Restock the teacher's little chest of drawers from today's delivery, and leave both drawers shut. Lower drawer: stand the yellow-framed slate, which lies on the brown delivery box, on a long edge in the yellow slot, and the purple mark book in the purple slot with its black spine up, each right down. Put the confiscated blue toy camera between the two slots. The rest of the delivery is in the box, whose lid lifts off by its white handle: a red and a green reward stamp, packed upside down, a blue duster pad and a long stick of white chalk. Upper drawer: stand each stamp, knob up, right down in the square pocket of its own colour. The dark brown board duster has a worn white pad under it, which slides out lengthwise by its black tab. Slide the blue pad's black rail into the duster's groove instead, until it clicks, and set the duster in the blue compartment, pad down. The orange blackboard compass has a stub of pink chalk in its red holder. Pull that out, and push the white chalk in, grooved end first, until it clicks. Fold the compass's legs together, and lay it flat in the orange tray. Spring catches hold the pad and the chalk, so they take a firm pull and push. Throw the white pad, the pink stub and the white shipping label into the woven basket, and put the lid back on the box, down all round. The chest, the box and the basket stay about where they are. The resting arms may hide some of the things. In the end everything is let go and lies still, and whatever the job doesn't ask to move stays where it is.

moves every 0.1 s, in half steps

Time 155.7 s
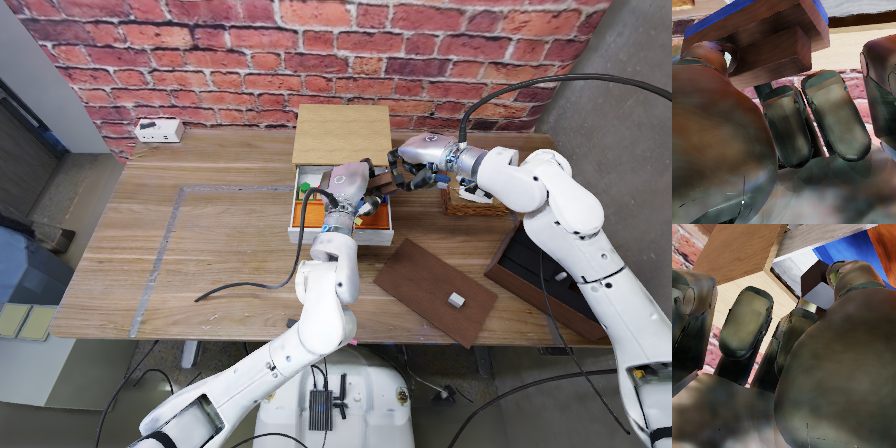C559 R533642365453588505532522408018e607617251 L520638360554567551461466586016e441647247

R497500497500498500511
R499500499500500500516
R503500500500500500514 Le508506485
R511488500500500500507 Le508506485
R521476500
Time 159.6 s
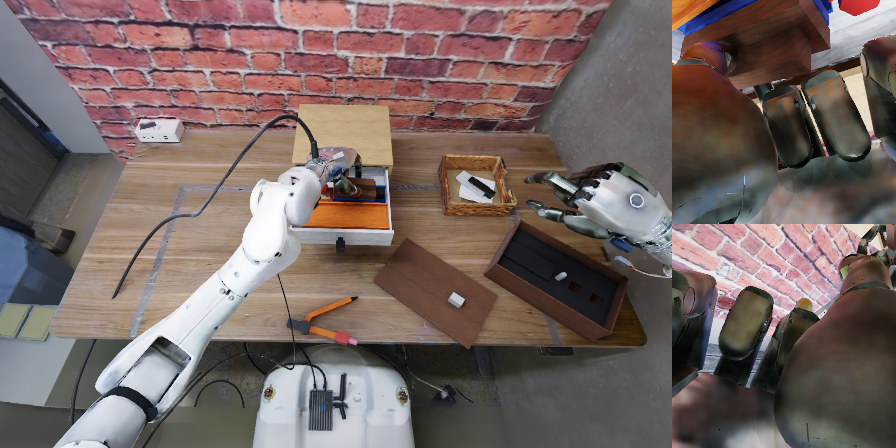C559 R582612333428553545538584462034e621611215 L512651370549587511493491599016e427635264

L501516499
L503518497
L503516497
L503516497
L503518497
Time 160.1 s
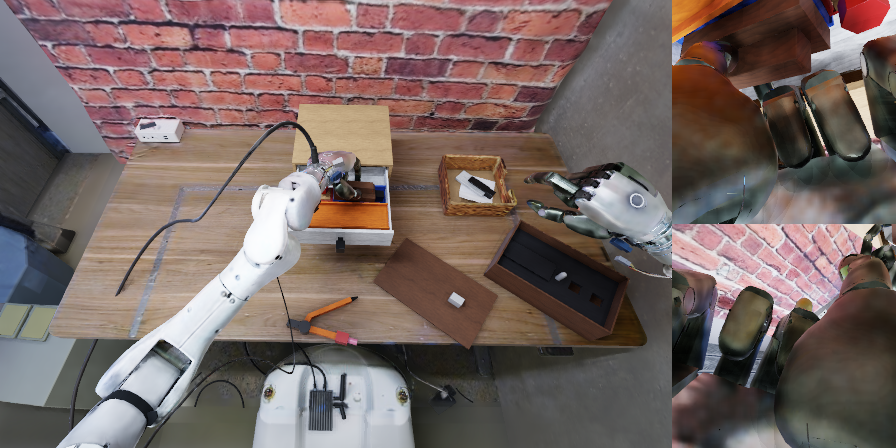C559 R582612333428553545538584462034e621611215 L512655370549587511493491599016e427636263

L503514497
L503508497
L503504497
L503504497
L503504497
L503502497
L503502497
L503502497
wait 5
L500502500500500500518
L500502500500500500518
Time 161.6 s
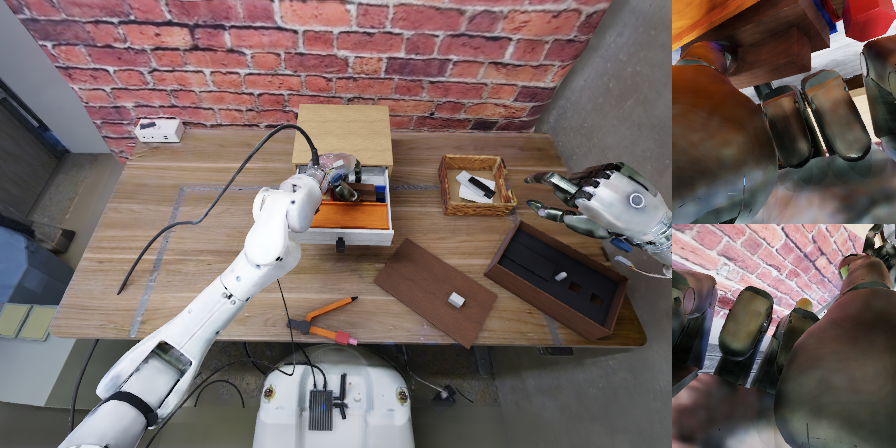C559 R582612333428553545538584462034e621611215 L512656370549587511494491599022e427636263

L500500500500500500513
L499496504
L499496504
L497496503
L497496503
L497480503
L499466501
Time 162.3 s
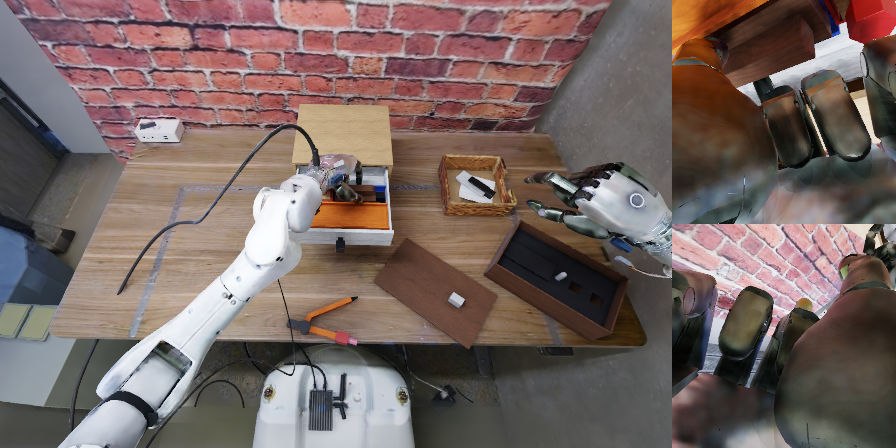C559 R582612333428553545538584462034e621611215 L512655369549587510494492599029e427636262

L498442487505502494500
L496430469508504488500
L491450421519506479500
L488474383528506472500
L490516363533504482509
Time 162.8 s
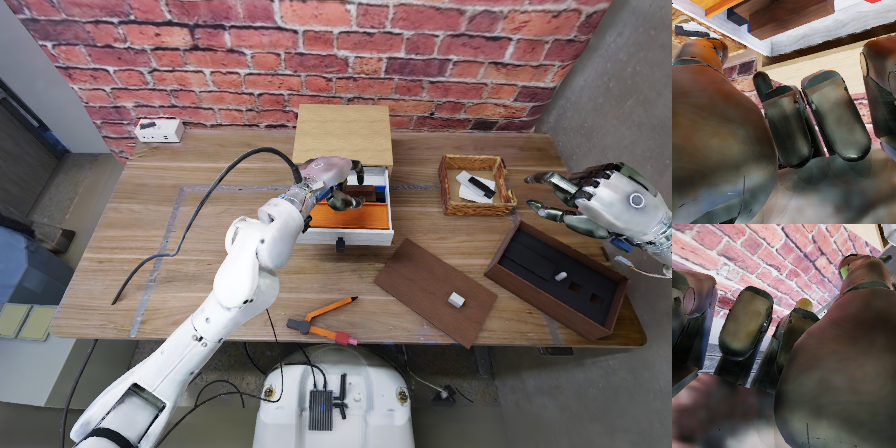C559 R582612333428553545538584462034e621611215 L511641354562575524495473596031e419643246

L490538366536498490509
L497558370534490501513
L502574374530484511511
L506578378518482516513
L505578385507482520510
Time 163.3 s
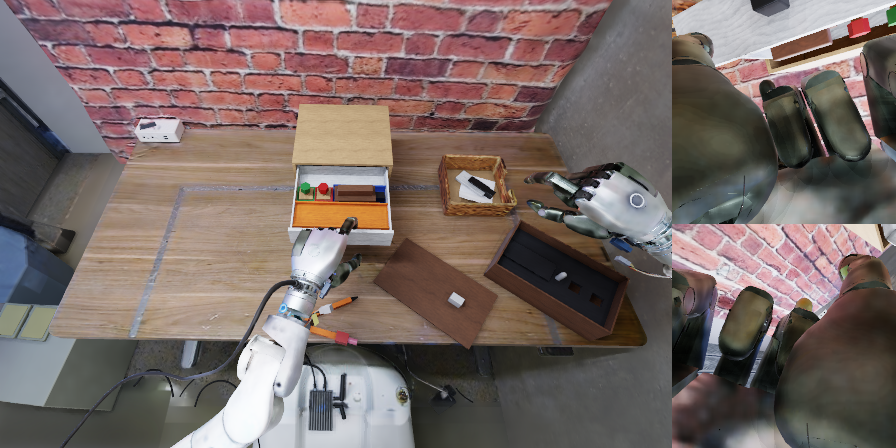C559 R582612333428553545538584462034e621611215 L507651328550568554486444582051e414649212

L500574397494482522513
L494578403483482525510
L484582414470482524513
L477582422463484523510
L465578435458486522513
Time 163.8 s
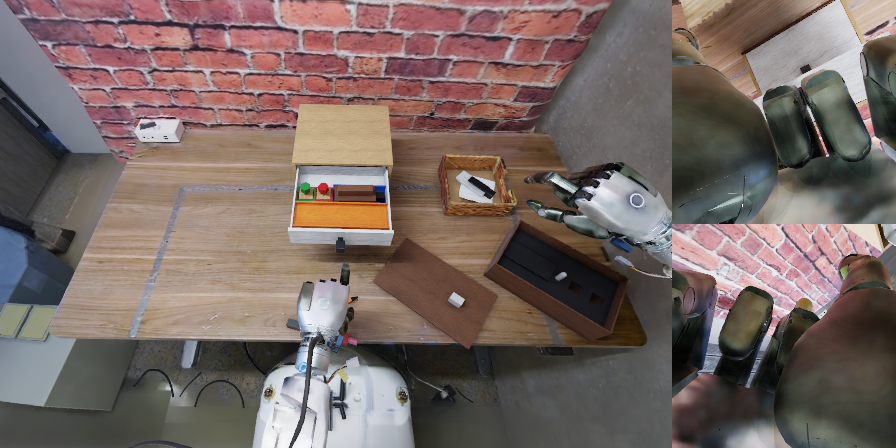C559 R582612333428553545538584462034e621611215 L501670307523586545484458589072e422650198

L458576440456486522510
L452566445453490522511
L451560447451494521507
L452542461463496517500
L459530471469498513500
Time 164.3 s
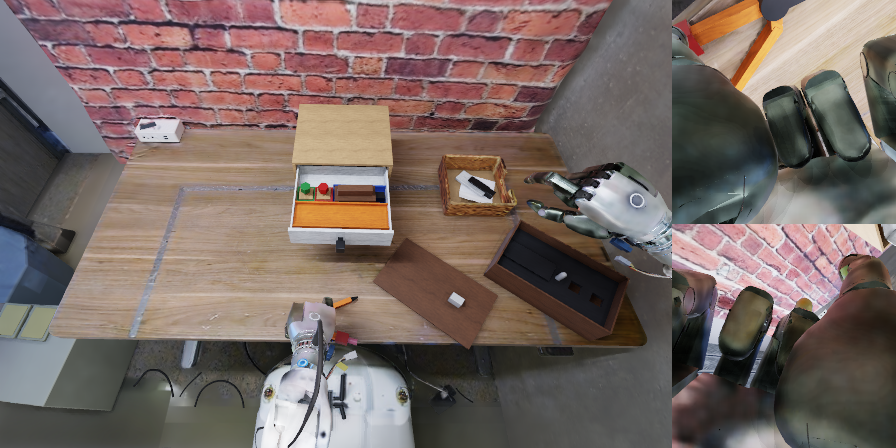C559 R582612333428553545538584462034e621611215 L490686293504600508484492598084e427651195

L472518483479500508500e525500482
L483508492487500505500e533498470
L488506492493498502500
L494504495
hold
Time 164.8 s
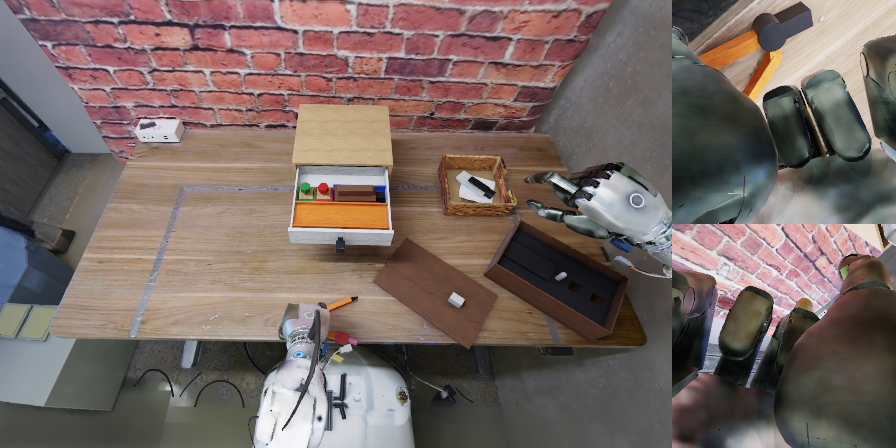C559 R582612333428553545538584462034e621611215 L487688292500600500484500599084e431651193

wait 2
L502520518
L504538537
L499528531
L497522530e523502499
L500526530e528502496
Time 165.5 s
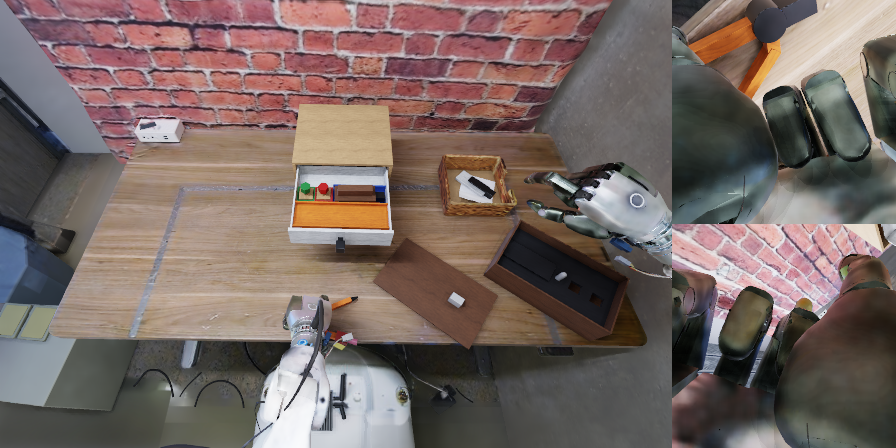C559 R582612333428553545538584462034e621611215 L488694298500600501484499599084e433652195

L500530521
L498528514
L500524511
L499520507
L499514507
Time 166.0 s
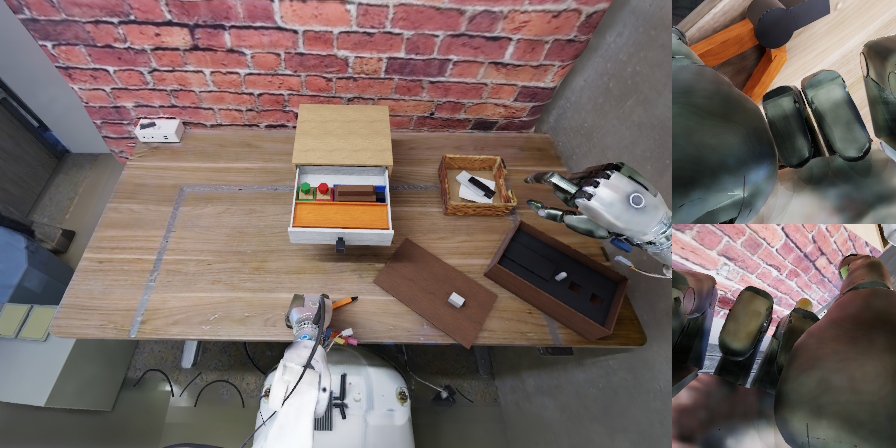C559 R582612333428553545538584462034e621611215 L488700301500600500484500599084e435652196

L499514504e510498493
L499514504e509498490
L499518499
L499518499
L500510497500502500460
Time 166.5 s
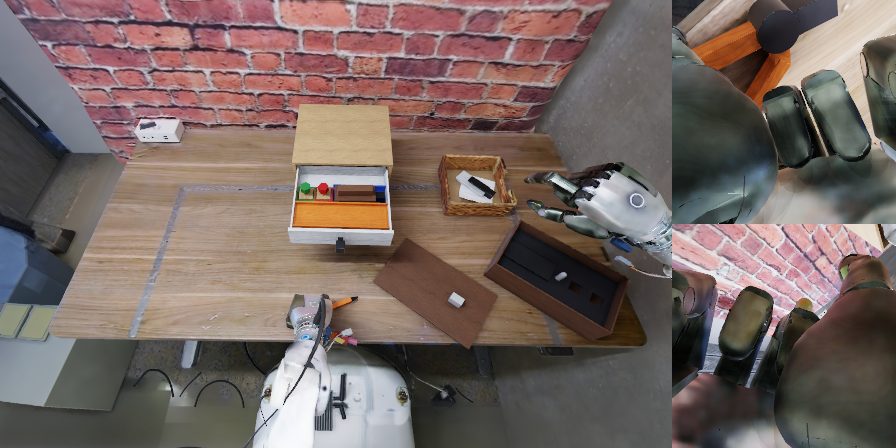C559 R582612333428553545538584462034e621611215 L488703302500600500484500599073e436652195

L499504499500500500460
L499502499499500501460
L497502500500500500460
L499500501500500500472
L499500501500500500472
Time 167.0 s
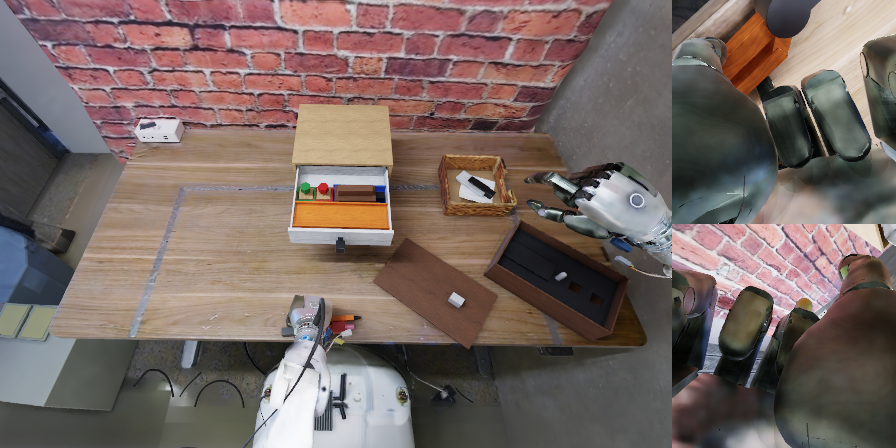C559 R582612333428553545538584462034e621611215 L488704301500600500484500599031e436652195

L500500500500500500472
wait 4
L500484500
L500470500
L507434507506502500490
L516408512513502498490
Re506488497 L542396528531508493490
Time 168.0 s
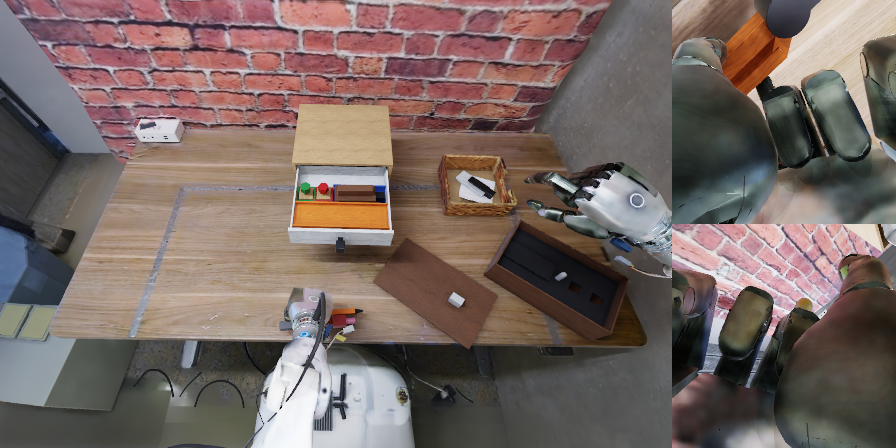C559 R583612334428553545538584462034e621611215 L489690304500600507485493599031e436652195

Re506486497 L564398540543514488490e503496479
R499506499 L568402535549516488490e491494478
R499504499 L564406528550518486490
L559404527550520486490
L554404527549520488490
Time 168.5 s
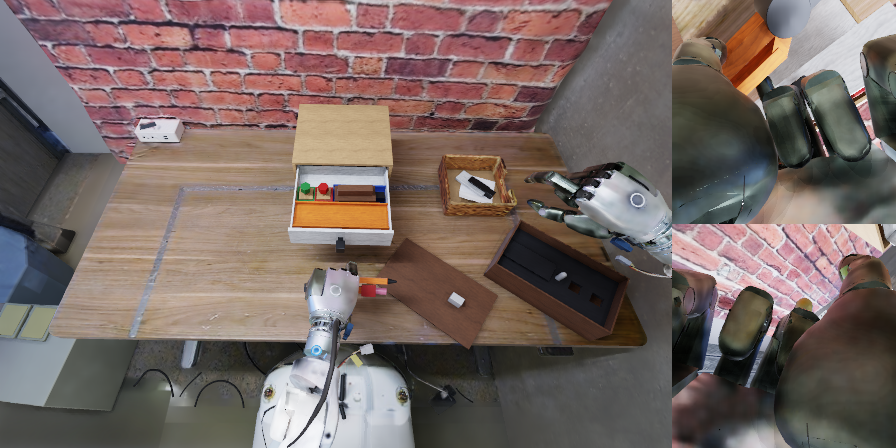C559 R583612334428553545538584462034e621610214 L505664314516586549497451587031e431651194

L548404536543526488490
L546406542541530488490
L533412552529536492490
L526424554518540492490
L514432559510538498490
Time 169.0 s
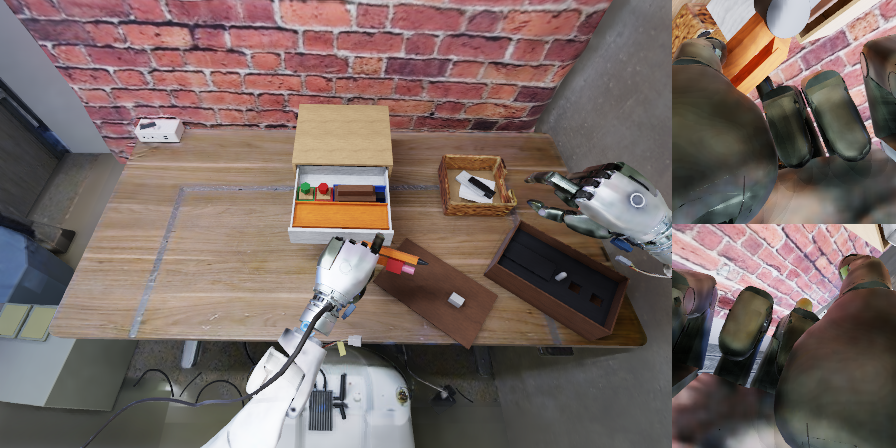C559 R583612334428553545538584462034e621609214 L517646323543571556515433573031e418650210

L507442558501534501490
L505454556490530502490
L504462558482526499490
L507468561473524500490
L507470563468522503490
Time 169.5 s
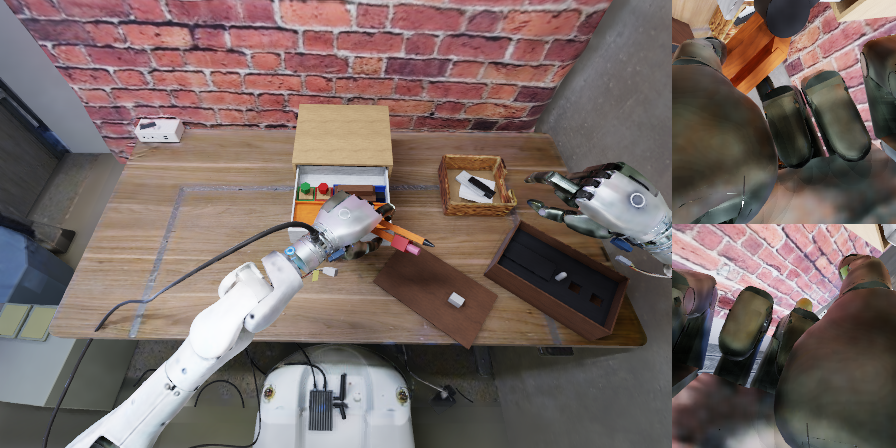C559 R583612334428553545538584462034e621610214 L521639333557578526535448578031e412644236

R487506499 L513472569462518506490
R473512497 L517472570457516509490
R442526493501504499500 L521476568455512510490
R417534489503508497500 L524478565457508515490
R399540483504508496500 L524482554462502514490
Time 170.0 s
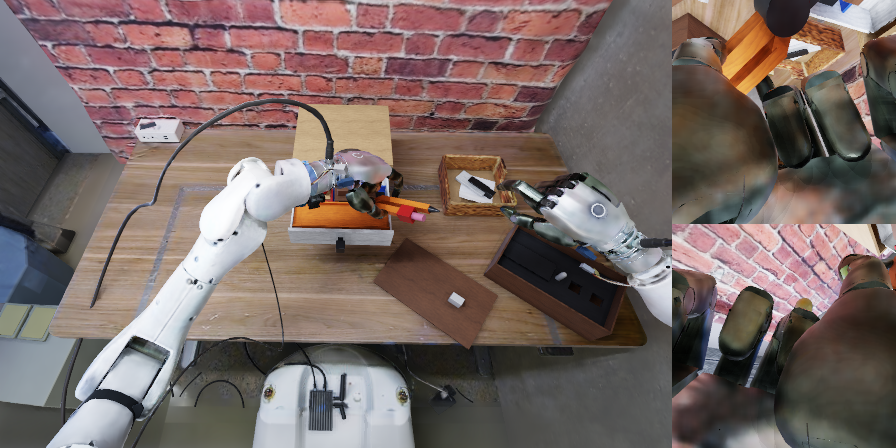C559 R570618333431553549538584461034e618617208 L526637347550586485548487587031e422632265

R397540482505510494500 L522482544471500514490
R410532483506508497500 L517490526481500509490
R426526483504506498500 L512492516489500506490
R451516491 L506498508
R467510492500504500500 L503498503e492488509
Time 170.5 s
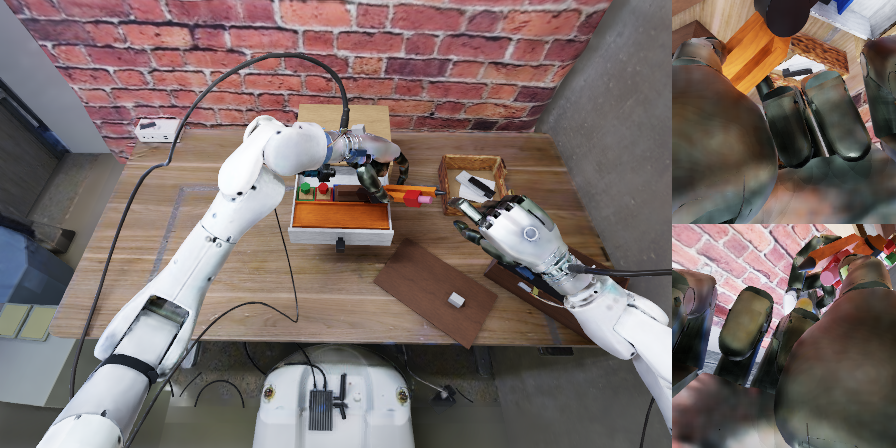C559 R553624330436554555537584462034e611626199 L528635352544586474548502588031e429623276

R487504496 Le489492503
R494502497
hold
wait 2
R484500518
R470500532499500499500
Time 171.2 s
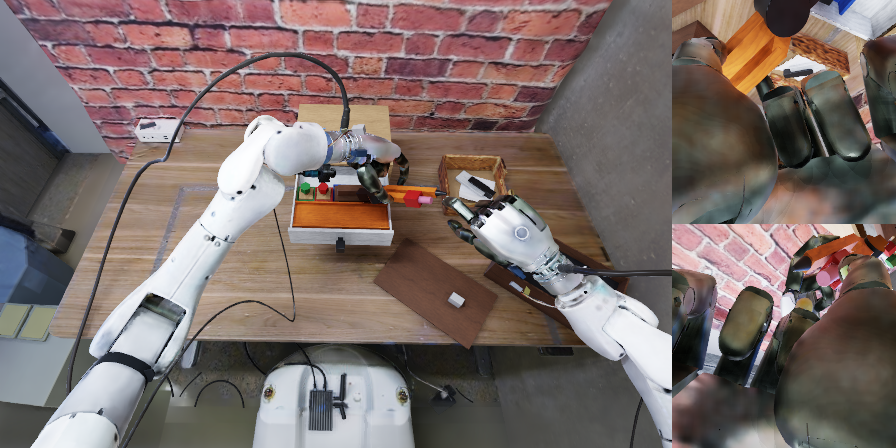C559 R550625332437554556537584460034e609628199 L528635352544586474548502588031e428622277

R466498534
R472498528
R477502522
R482506516
R488504513
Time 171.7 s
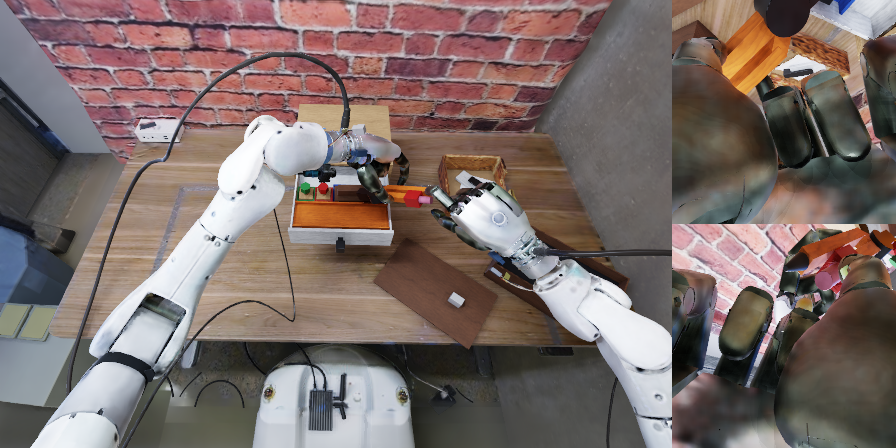C559 R544625338437554555538584461034e609630206 L528635352544586474548502588031e428622277

R491506513
R491506510
R491508510
R491508510
R493506507
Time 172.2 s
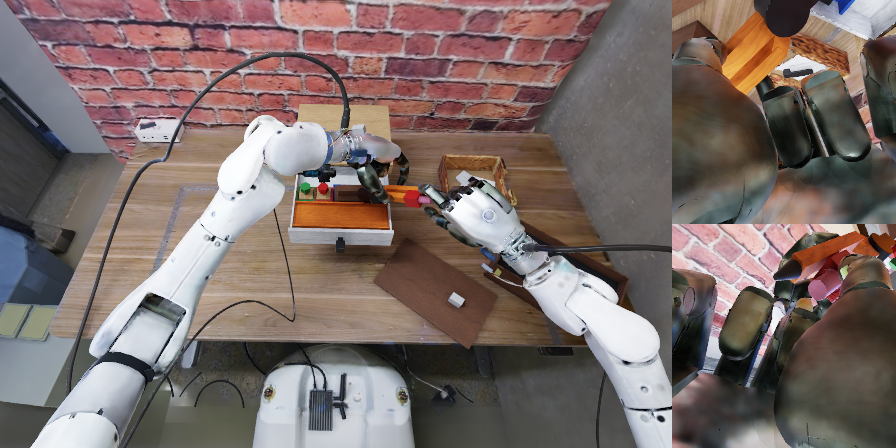C559 R542627340437554555538584461034e608631208 L528635352544586474548502588031e428622277

R497502503499500499493
R500500503499500499493
R500498503500500500487
R500498500501500499487
R500500500500500500490
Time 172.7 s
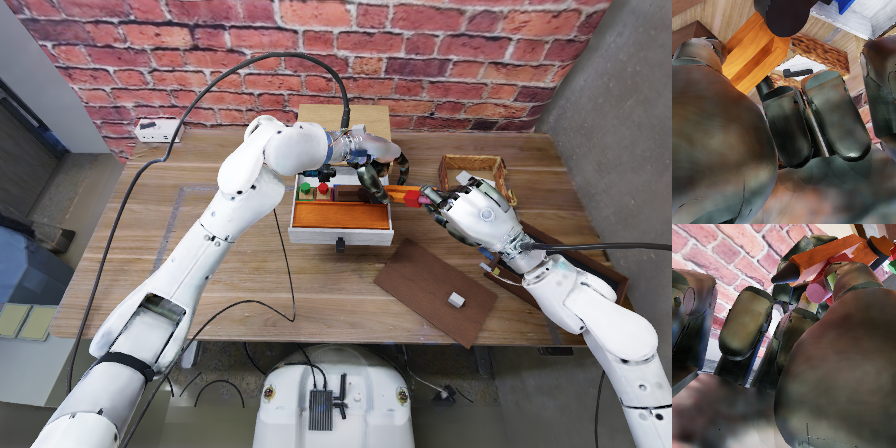C559 R541628340437555555538583460012e608631209 L528635352544586474548502588031e428622277

R500498500500500500492
R500500500500500500494
R500500500500500500495
R500500500500500500495
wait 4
R507496495
R514490491
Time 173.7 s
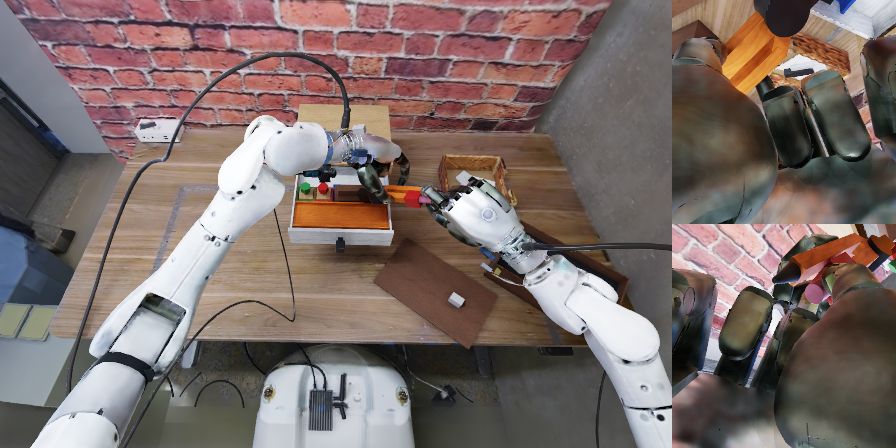C559 R542627340437555555538583460011e608630208 L529635352544586474548502588031e428622277

R521486486
R523484486
R529480480
R534476477
R523484486
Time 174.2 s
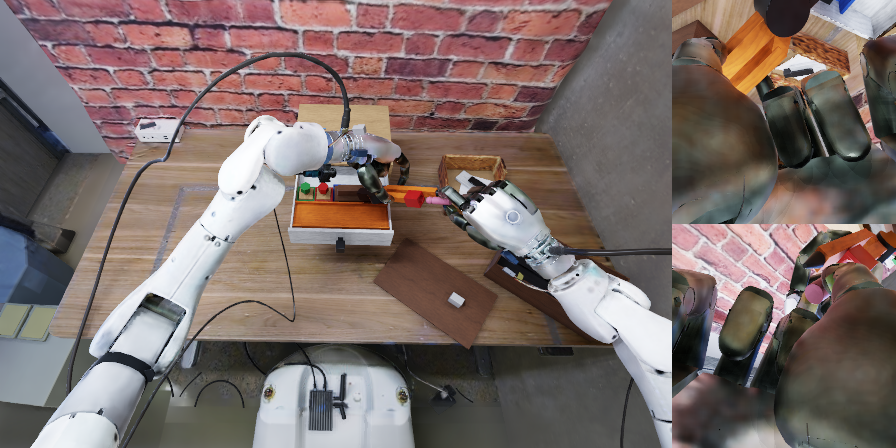C559 R549622336437555555538583460011e611627204 L529635352544586474548502588031e428622277

R508494497
R499500499
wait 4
R510494493
R521486484
R547482484492500503492
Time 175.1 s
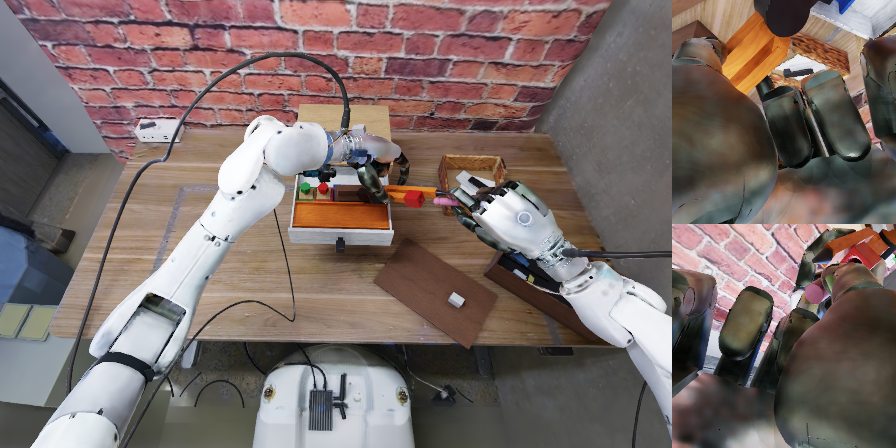C559 R552620333436555554537583459011e612625203 L529635352544586474548502588031e428622277

R564482486483498506492
R576506512466500510492
R572528534454500515492
R563540550450504519492
R555542553449510521492
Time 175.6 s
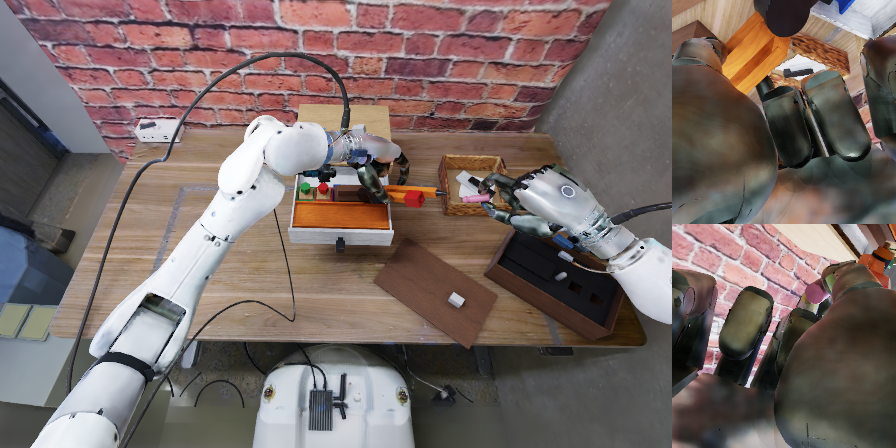C559 R567623339427560533526569432011e620613210 L529635352544586474548502588031e428622277

R546550559451518521492
R542550563454522520492
R535556565458528522492
R536556568460534520492e490522523
R531562569464538521492e484534521
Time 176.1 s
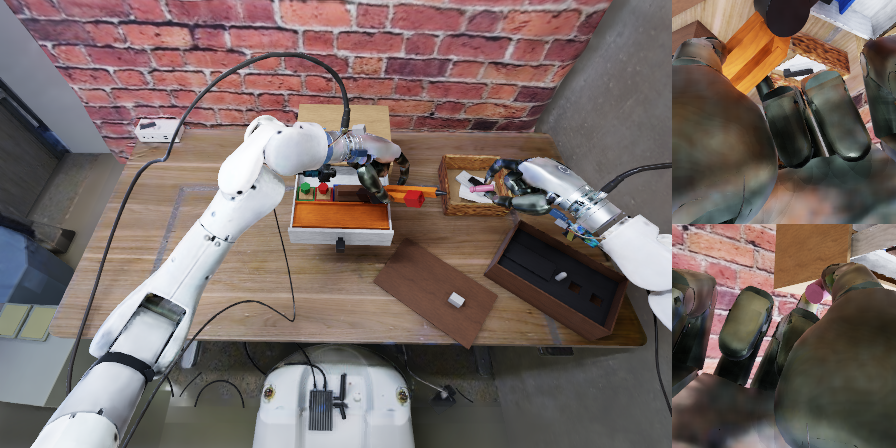C559 R578636355423557529494539408011e621610219 L529635352544586474548502588031e428622277

R524554574471542520492
R523560575475544515492
R519564577478544515492
R519570583482544511492
R518574587485546508492
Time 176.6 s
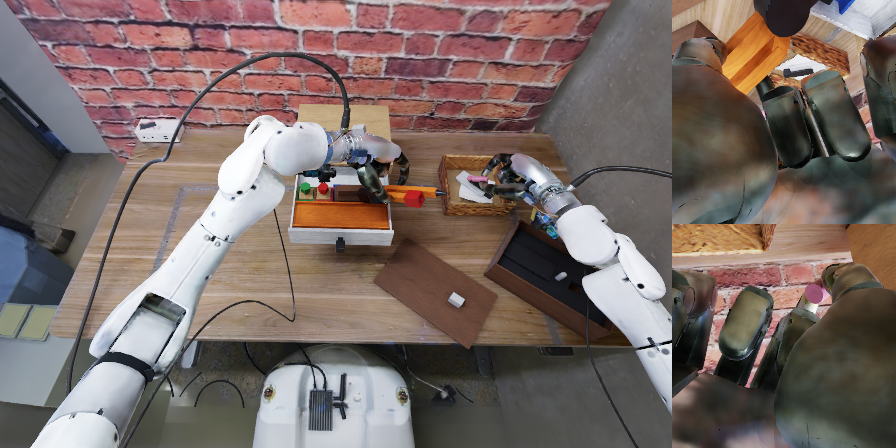C559 R586653375432556548453518414011e614620229 L529635352544586474548502588031e428622277

R520580591487546502492
R520584591489544498492
R518586593488542492492
R518588590490540488492
R515582579489534485492
